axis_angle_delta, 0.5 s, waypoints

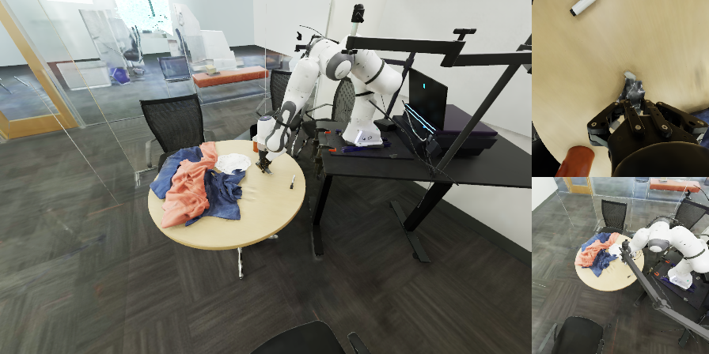R 534 133 20, 0 0 -100, 64 77 0, 24. Camera 454 1101 808, 6 -75 -66, -100 -8 0

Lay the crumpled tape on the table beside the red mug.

position: 0.0 -1.9 3.4; rotation: -0.03 0.08 1.00 0.5; gripper: 0.0
